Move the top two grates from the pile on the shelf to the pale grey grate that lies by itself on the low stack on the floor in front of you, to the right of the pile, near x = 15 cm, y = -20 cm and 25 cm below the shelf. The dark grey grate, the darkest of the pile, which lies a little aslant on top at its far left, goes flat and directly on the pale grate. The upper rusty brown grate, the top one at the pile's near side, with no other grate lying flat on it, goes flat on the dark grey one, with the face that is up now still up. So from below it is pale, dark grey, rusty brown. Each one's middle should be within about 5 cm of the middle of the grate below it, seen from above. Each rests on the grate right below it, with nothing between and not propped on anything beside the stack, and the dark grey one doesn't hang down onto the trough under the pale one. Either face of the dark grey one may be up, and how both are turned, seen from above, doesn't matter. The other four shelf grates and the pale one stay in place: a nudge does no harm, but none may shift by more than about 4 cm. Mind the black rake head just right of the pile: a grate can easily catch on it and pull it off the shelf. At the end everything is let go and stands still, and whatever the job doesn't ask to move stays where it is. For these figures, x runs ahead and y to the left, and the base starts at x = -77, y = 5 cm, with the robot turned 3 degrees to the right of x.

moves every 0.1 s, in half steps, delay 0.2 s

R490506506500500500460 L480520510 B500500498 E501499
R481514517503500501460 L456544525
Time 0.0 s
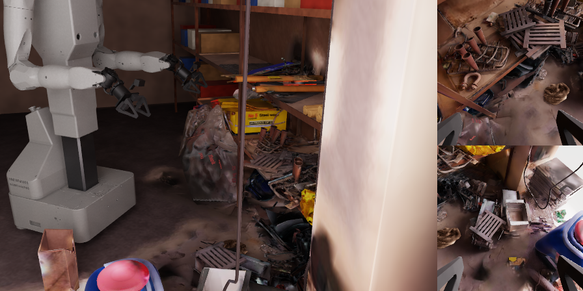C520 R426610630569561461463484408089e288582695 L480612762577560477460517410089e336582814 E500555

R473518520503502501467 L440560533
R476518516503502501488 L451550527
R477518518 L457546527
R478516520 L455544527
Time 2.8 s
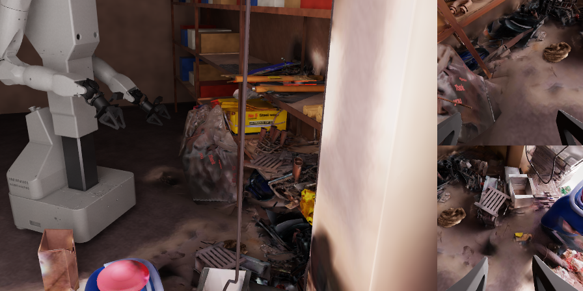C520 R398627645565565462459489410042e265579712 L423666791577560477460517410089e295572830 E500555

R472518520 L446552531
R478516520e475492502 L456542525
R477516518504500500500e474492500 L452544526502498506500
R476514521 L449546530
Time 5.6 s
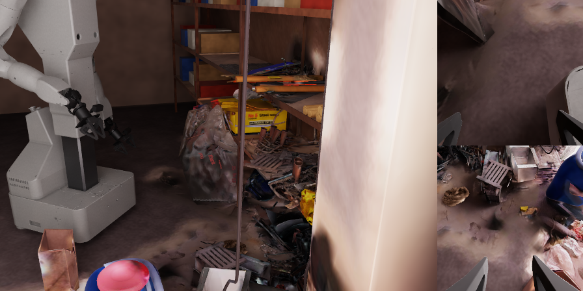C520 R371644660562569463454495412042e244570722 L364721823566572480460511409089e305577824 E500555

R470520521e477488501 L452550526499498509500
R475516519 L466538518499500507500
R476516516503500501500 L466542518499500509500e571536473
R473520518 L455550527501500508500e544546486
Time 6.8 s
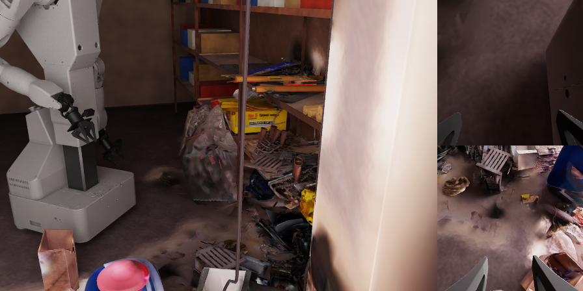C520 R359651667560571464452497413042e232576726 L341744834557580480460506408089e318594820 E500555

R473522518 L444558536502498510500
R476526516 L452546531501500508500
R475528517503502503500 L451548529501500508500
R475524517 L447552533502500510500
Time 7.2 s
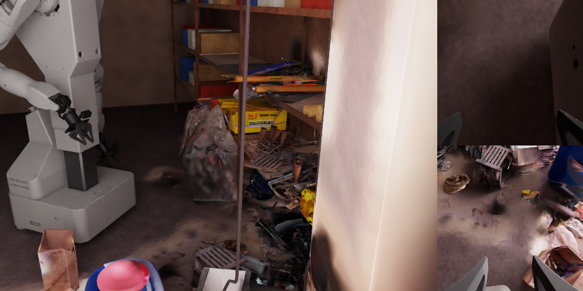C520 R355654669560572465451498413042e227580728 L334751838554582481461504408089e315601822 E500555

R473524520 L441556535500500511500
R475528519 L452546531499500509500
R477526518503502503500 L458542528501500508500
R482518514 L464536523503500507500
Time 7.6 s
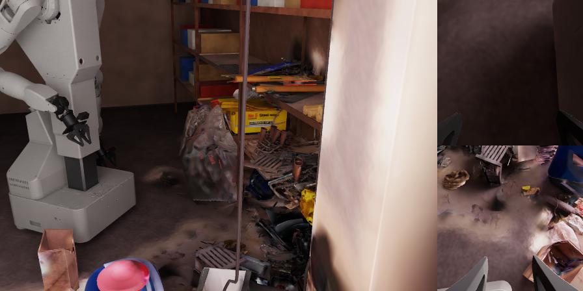C520 R352655671559572465451498413042e224583729 L327758842550584480461502408089e313608823 E500555

R486514512e480518498 L467534520500498506500
R486516512e480516493 L468528517500498506500
R488516512 L471524519
R489514511 L476520516e487516510
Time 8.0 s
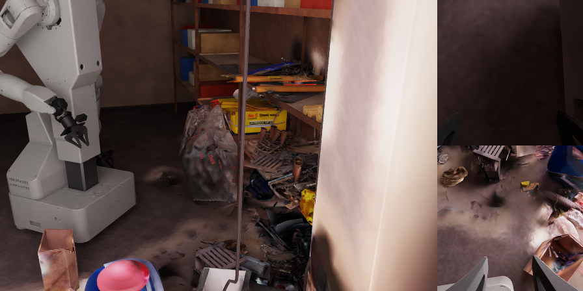C520 R349658672558573464449499414042e221587731 L321764846547586481462501408089e312614825 E500555

R491510510 L483518511500500504500e485514511
R491508510504500500500 L482516514
R491508510 L482514514
R491508510 L484514513
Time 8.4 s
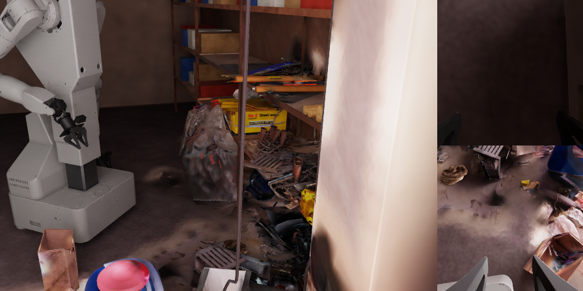C520 R348659673558573465449499414042e219588730 L317766847545587481462500408089e310616826 E500555

R492508508 L487512510
R494508507 L490508506
R495506504 L493504505
R497504503 L494504507
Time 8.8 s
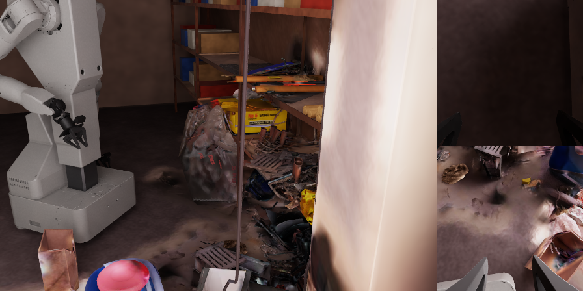C520 R347659674558574465449500414042e218589731 L315768848545587482462500408089e309618826 E500555

R496504506 L494504507
R496504506 L493504505
R498502505 L493502505
R498502505 L493502505
R498502505 L496502506
R496504506 L496502506
R498504505 L498502505
R498504505 L497502503
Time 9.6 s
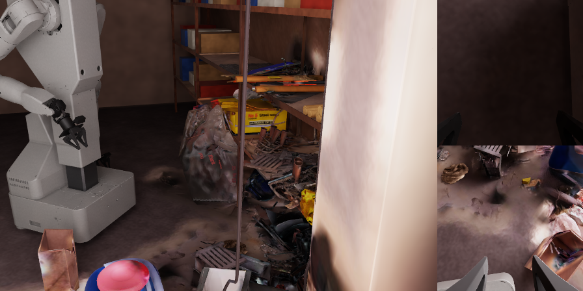C520 R347659674558574465449500414042e218589731 L315768849545587481462500408089e309618827 E500555

R498502505 L495502504e507500497
R498502505 L493502505e514502496
R498504505 L489502500e515504494
R497504503 L488504498e513502495
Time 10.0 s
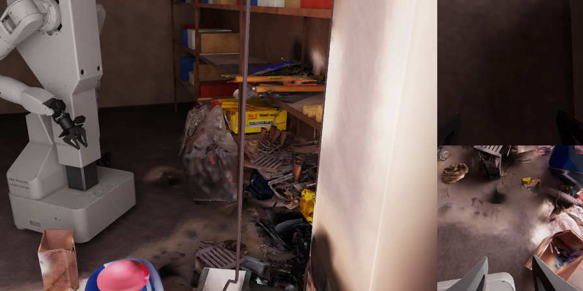C520 R347659674558574465449500414042e218589731 L317768851546587482462501408089e308618827 E500555

R497504503 L482504492e511502495
R498504505 L486504493e510500498
R498504505 L492506490e509500501
R500504504 L499506487e510500502
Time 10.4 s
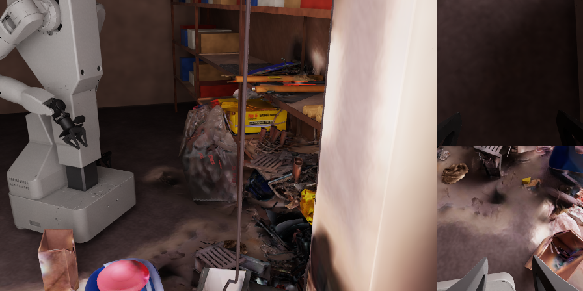C520 R347659674558574465449500414042e218589731 L315767852545587482462501408089e309618826 E500555

R499504503 L505506491e509500505
L500506494e508498508
L497504497e506498510
L497502503
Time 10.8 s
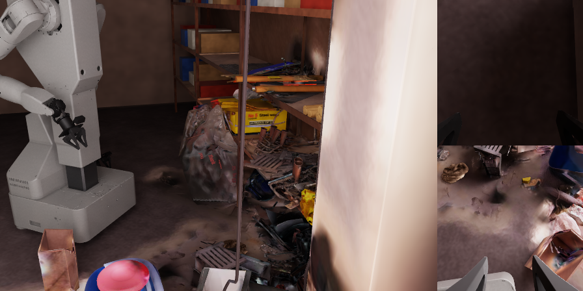C520 R346660674558574466449500414042e218589731 L316768849545587482462501407089e309618825 E500555

L499502507e506498510
L493504503e514498512
L496504500e508498510
L501504497
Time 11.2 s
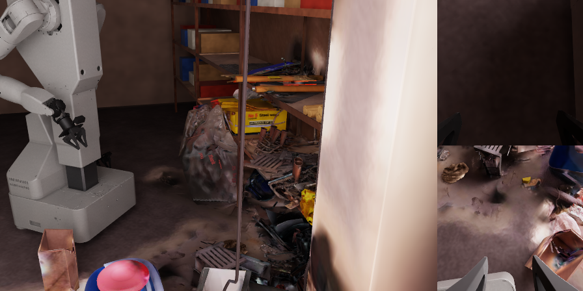C520 R346660674558574466449500414042e218589731 L315768850545588482462501407089e309618825 E500555

L499504498e506498510
L497504499e506498510
L500504500e506498510
L498504501e506498510
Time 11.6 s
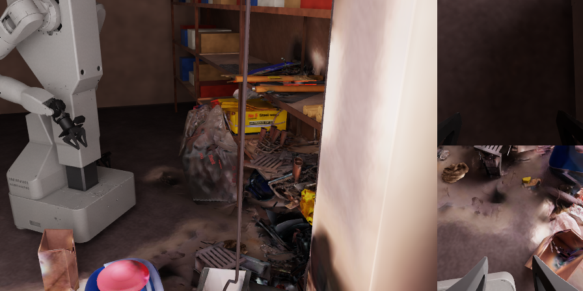C520 R346660674558574466449500414042e218589731 L315768849545587482462500408089e309618825 E500555

L498504501e506498510
L499504503e480500493 B505500502
Le480500493 B510500504
L497502508e480500493 B515500505
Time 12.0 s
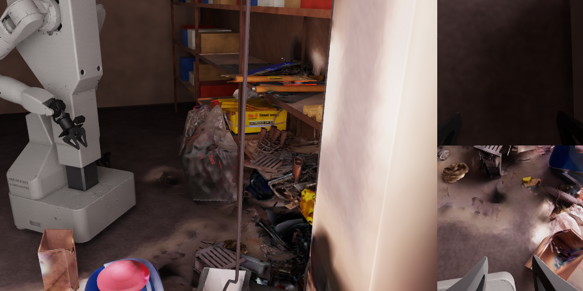C520 R346660674558574466449500414042e218589731 L316768849545587482462500407089e309618825 E500555

L493500514e482500494 B518501506
L489500515e484500492 B520501506
L488502507e487502488 B520501507
L492504497e490504485 B520501507
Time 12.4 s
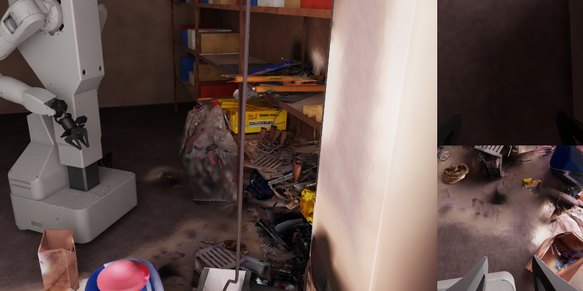C520 R350660673558574466450500414042e221589729 L319768849546587483463501407089e311618825 E500555

L499504498e491504484 B520501506
L498504501e492504486 B520501506
L497504497e492504486 B520501507
L502504499e490504487 B521501507
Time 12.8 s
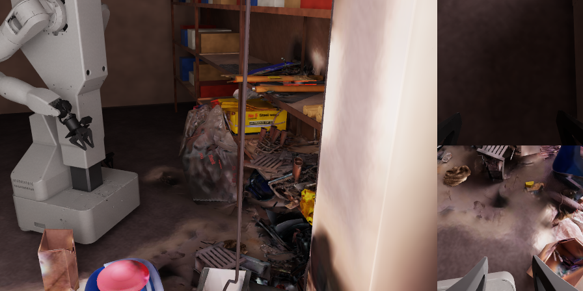C520 R356660672559574467451500413042e226589726 L322768847546587483464501407089e314618823 E500555

L496504500e490504487 B521501507
L492504497e491504486 B521501506
L494504502e491504486 B520501506
L494504502e491504486 B520502506
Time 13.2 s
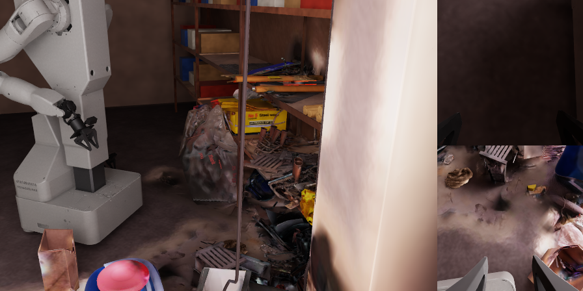C520 R362660670559574468452500412042e231589723 L326768844546587483465500406089e318618821 E500555

L495504504e491504486 B520502506
L502502510e489502487 B520502507
L504502511e488502485 B521501507
L501502508e489504483 B521501507
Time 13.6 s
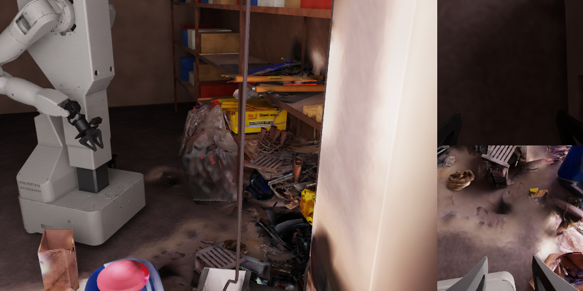C520 R368660669559574469453500412042e237589720 L328768842545587483466500406089e322618819 E500555

L496502501e489504481 B521501507
L496504495e488504479 B520501506
L487506488e488504479 B520501506
L490504491e489504480 B520501506
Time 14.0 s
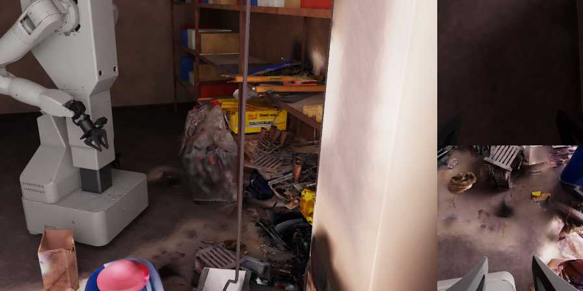C520 R373660668560574469455500411042e241589717 L334768844547587485468502405089e326618819 E500555

L497502503e489504485 B520501506
L499502503e492504484 B520502507
L496504495e495504485 B520502507
L496506493e494504487 B520502507
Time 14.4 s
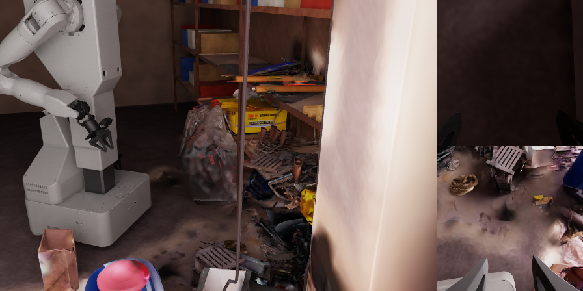C520 R380660667560574470456500410042e247589714 L337767841547587486469501405089e330618816 E500555

L494506489e494504487 B521501506
L498504501e494504489 B521501506
L497504503e494504487 B521501506
L494504500e493504490 B521501507
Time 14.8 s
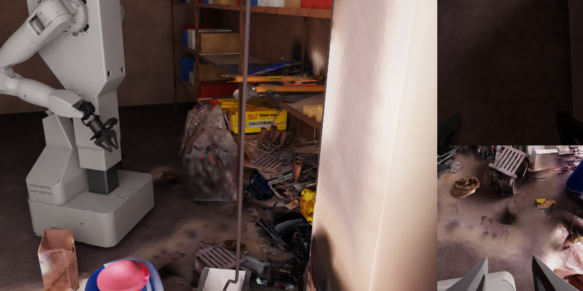C520 R386660666561574471457500410042e253589711 L340768838547587486471500404089e334618814 E500555

L495504504e492502488 B520501507
L499502509e492502488 B520501507
L500502508e490502486 B520501506
L495502504e491504484 B520501506
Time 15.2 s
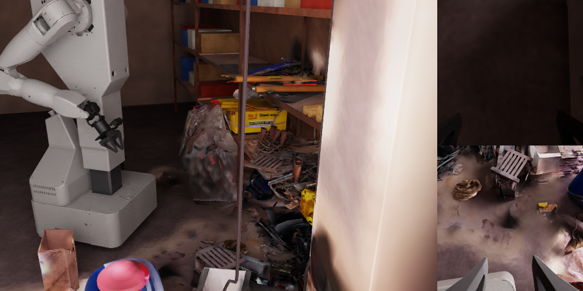C520 R392660665561574472458500409042e258589709 L343768836547587486472500404089e338618813 E500555

L493504498e491504482 B520501506
L491504492e491504482 B520501506
L493504496e491504484 B521501507
L494504502e494504485 B521501507
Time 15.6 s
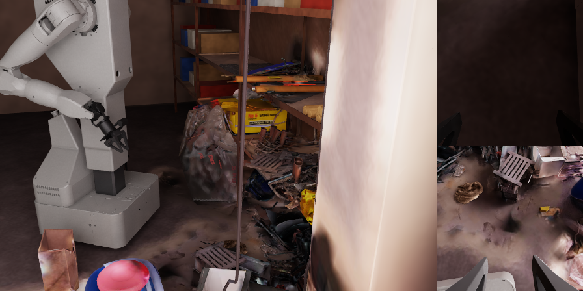C520 R398660665561574473459500409042e263589706 L347768835547587487472500404089e342618812 E500555

L495504495e494504487 B521501507
L496504501e492504488 B521502507
L501504504e494504487 B520502506
L495504505e494504487 B520502506
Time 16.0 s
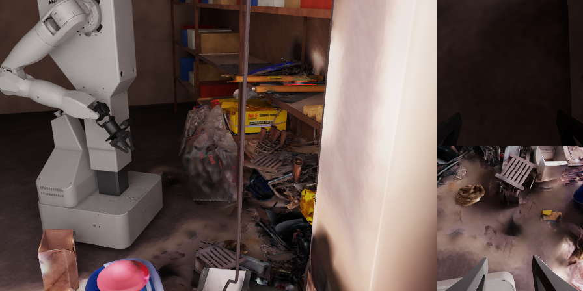C520 R403660664562574473461500408042e268589704 L350768833547587488474500403089e345618810 E500555

L499502511e490502486 B520501506
L501502510e490502484 B520501507
L500502508e489504482 B520501507
Le489504480 B521501507
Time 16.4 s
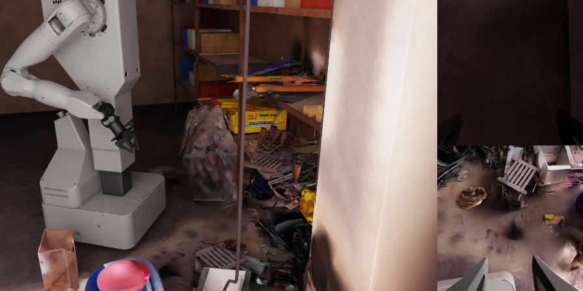C520 R409660663562574474462500408042e274589702 L354768832547587488476500403089e350618809 E500555

L498502500e491504480 B521501507
L496504499e491504480 B521501506
L493504498e493504479 B521501506
L490504492e491504480 B520501506
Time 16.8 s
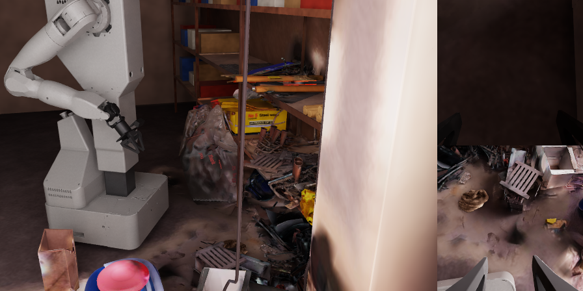C520 R416660663563574475463500407042e280589699 L359768833548587490477501403089e354618808 E500555

Le490504482 B520501507
L499502502e494504481 B520501507
L493504495e498506482 B520501506
L493506489e496504482 B520501506
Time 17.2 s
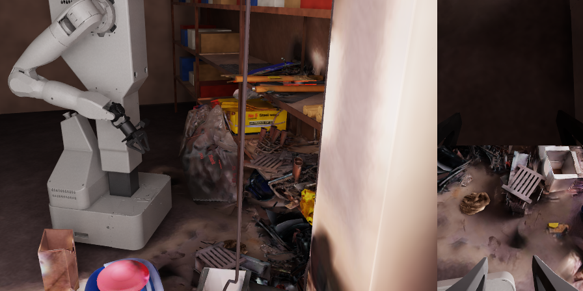C520 R422660662563574476465500406042e285589697 L363767832548587490478501402089e358618806 E500555

L496506482e494504483 B520501506
L499506496e495504487 B521501506
L496504499 B521501507
L494502509e494502491 B521501507
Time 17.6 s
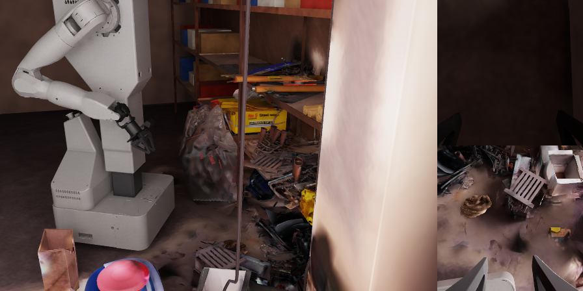C520 R428660662563574477466500406042e291589694 L366768828548587490480500402089e362618804 E500555

L494502511e496504491 B521501507
L496504499e495504487 B520501507
L498504498e495504487 B520501506
L498504502e493504485 B520501506
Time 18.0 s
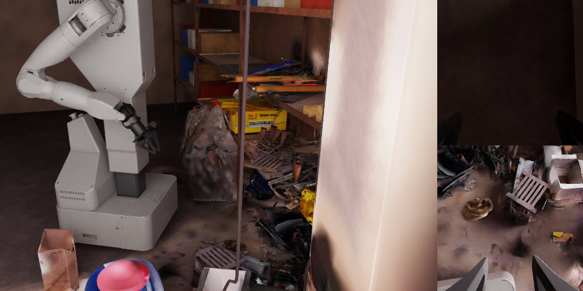C520 R434660662564574478467500406042e296589692 L369768828548587491481500402089e366618803 E500555

L496504501e493504485 B520501506
Le493504485 B520501507
L500502508e491502483 B521501507
L498502511e491504483 B521501507
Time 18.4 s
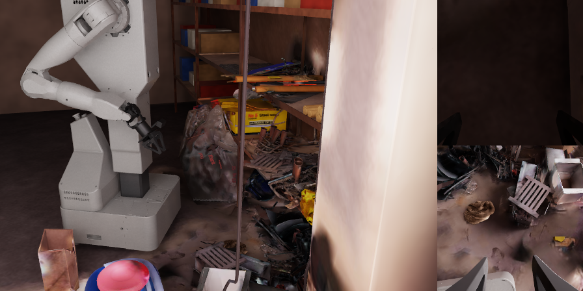C520 R440660662564574479468500405042e302589690 L373768825548587491482499402089e370618802 E500555

L497502505e493504481 B521501506
Le493504481 B521501506
L496504499e495504481 B520501506
L493504495e495504481 B520501506
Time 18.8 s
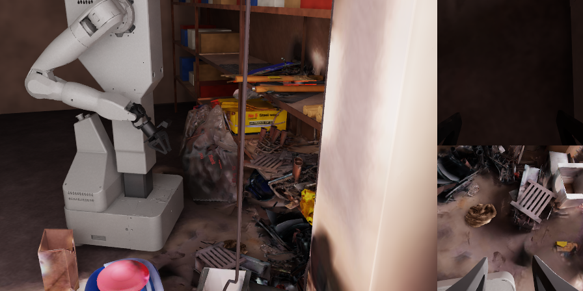C520 R445660661564574479470500405042e307589688 L377768826548587492483501401089e374618802 E500555

L495504493e490504479 B520501507
L496504499e493504481 B520501507
L493504495e495504483 B520501507
L494504499e493504483 B521501507
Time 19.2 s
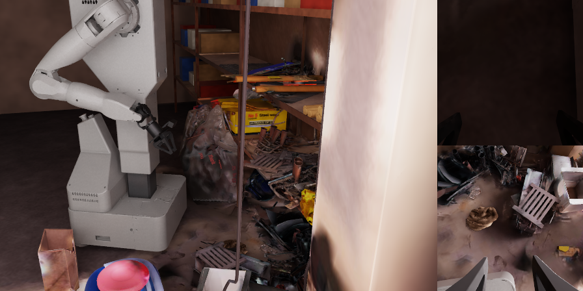C520 R452660661564574480471500404042e313589686 L381768826549587494485501401089e379618800 E500555

L494504501e493504483 B521501506
L498504500e493504483 B521501506
L499502504e492504483 B521501506
L499502508e494504483 B520501506
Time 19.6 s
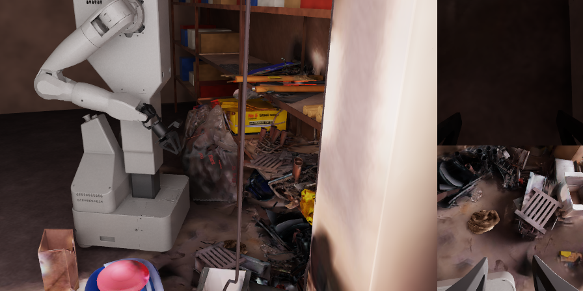C520 R458660661565574481472500404042e319589684 L384768822548588493486499401089e383618799 E500555

L496504501e495504480 B520501507
L493504493e495504480 B520501507
L493504493e491504479 B520501507
Le494504483 B520501507
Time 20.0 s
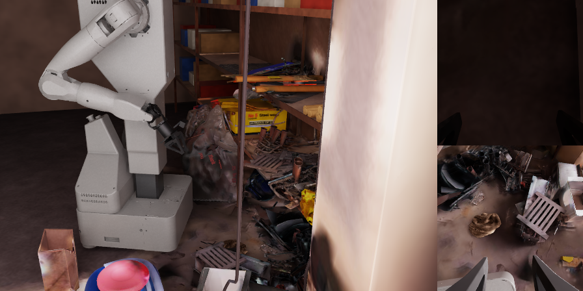C520 R464660662565574482474500404042e325589683 L388768823548587494488500401089e387618799 E500555

L493504495e496504482 B521501506
L497506494e496504482 B521501506
L497506494e496504484 B521501506
L498504500e496504484 B521501506
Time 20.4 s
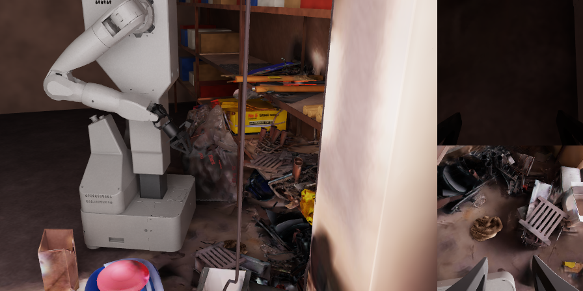C520 R469660662565574483475500403042e330589681 L391768823549587496489501401089e390618798 E500555

L497502506e492502483 B520501507
L495502513e492502485 B520501507
L492502501e494504483 B520501507
L494504497e494504480 B520500506
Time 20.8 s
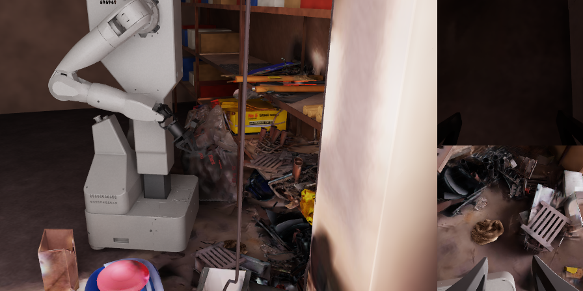C520 R476660662565574484476500403042e336589679 L397768822549587496491501400089e395618797 E500555

L493504493e496504480 B520500506
L493504495e496504482 B521500506
Le494504482 B521501507
L500504498e496504482 B521501507
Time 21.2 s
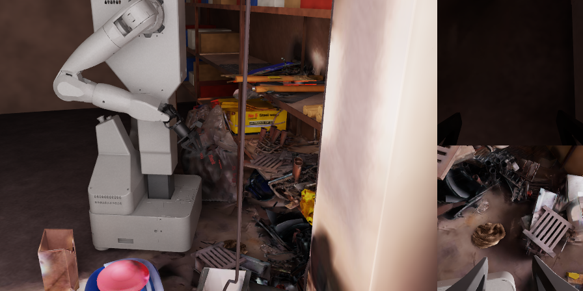C520 R482660662566574485478500403042e342589678 L399768820548587496492500400089e399618796 E500555

L495506492e497504484 B521501506
L496504498e497504486 B520501506
L499502508e493502484 B520501506
L497502508e497504484 B520501507
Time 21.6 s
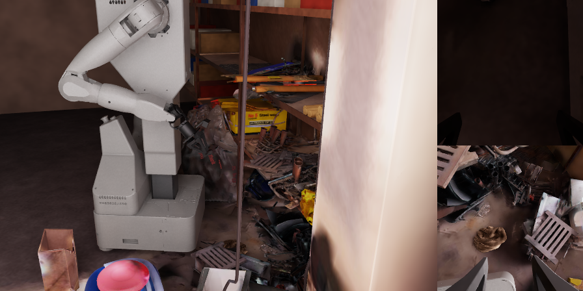C520 R487660663566574486479500402042e347589676 L403768818549587496493500400089e403618795 E500555

L494504494e497504482 B520501507
L496504494e495504482 B521501506
L496504496e497504482 B521501507
L494506492e499504484 B521501506
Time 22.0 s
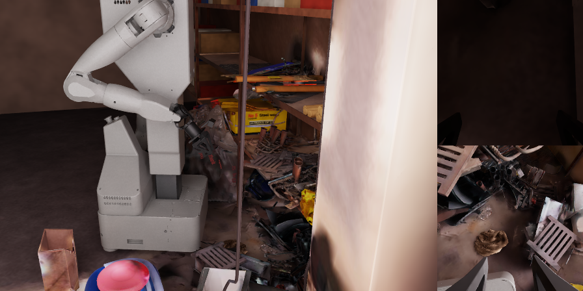C520 R493660663566574487480500402042e353589675 L407768820549587498494501400089e407618795 E500555

L496504498e497504484 B516500504
L501502510e493502484 B510500503
L499502512e495504484 B505500502
L492504498e497504482
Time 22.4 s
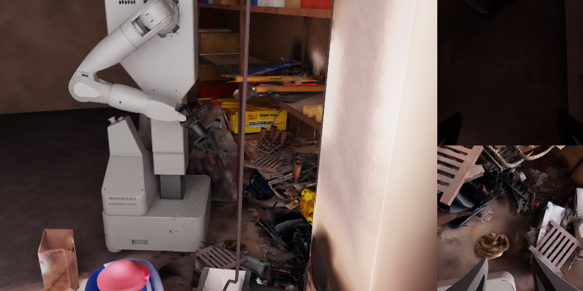C520 R499660664566574487481500402042e358589674 L412768818549587498495500400089e411618794 E500555

L492504494e493504480
L494504498e493504480
L494504496e476496491 E410581
L494504500e474496491 E410581
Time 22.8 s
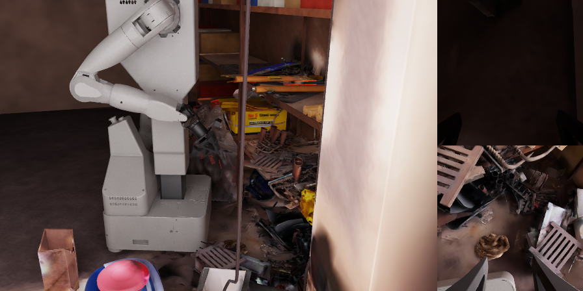C520 R499660664566574487481500402042e359589673 L411768819549587499496501400089e411618794 E496559

L497502505e474496490 E445538
L494500515e477496493 E491503
L493500515e482498492
L492502507e489500487
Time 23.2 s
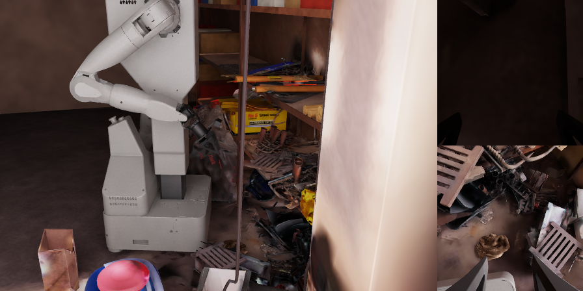C520 R499660664566574487481500402042e359589673 L412768817549587498496500400089e410618794 E482571

L492504496e492502484
L495504491e489502483
L497504497e490502485
L494504496e490502485
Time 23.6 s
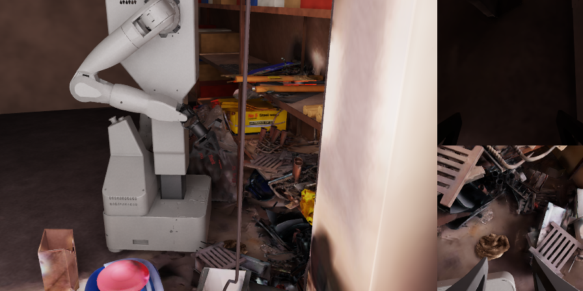C520 R499660664566574487482500402042e359589673 L411768819549587499496501400089e410617795 E482571

L493504494e493502486
L497504497e491502486
L496504500e491502486
L497504499e491502486
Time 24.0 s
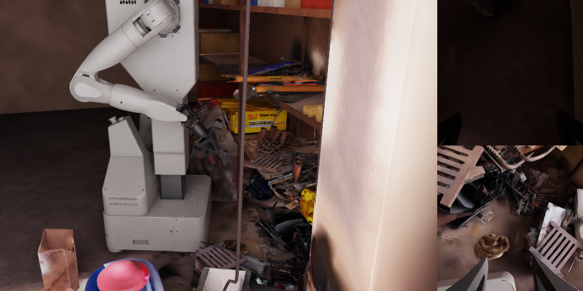C520 R499660664566574487482500402042e359589673 L411768818549587498496501400089e409617795 E482571

L497504503e491502486
L500502506e491502486
L501502508e489502487
L500502504e490502485
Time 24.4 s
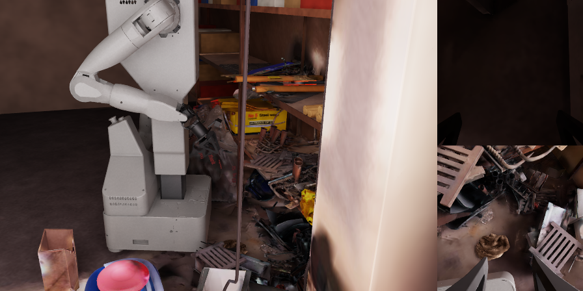C520 R499660664566574487482500402042e359589673 L410768817549587498496500400089e410617795 E482571

L492504496e492502484
L490504491e490502485
L495504491e490502485
L490504497e491502486
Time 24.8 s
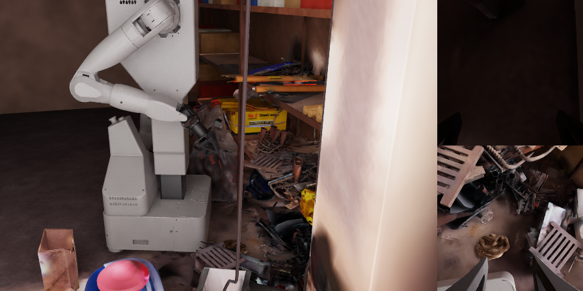C520 R499660664566574487482500402042e359589673 L412768819549587498495501400089e410617795 E482571

L494504496e493502488
L497504503e491502488
L498502505e491502488
L496504501e491502486
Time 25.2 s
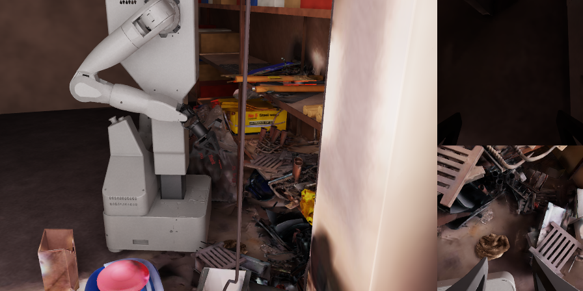C520 R499660664566574487482500402042e359589673 L411768817549587498496500400089e409617794 E482571

L497504497e493502486
L496504500e491502488
L498502505e491502488
L498502505e491502486
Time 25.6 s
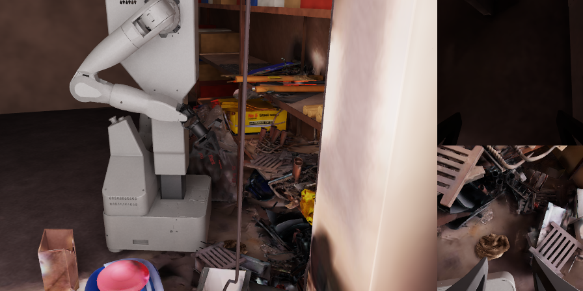C520 R499660664566574487482500402042e359589673 L411768817548587498496500400089e409617795 E482571

L496504500e491502486
L496504495e491502486
L496504501e489502487
L499502503e493502486
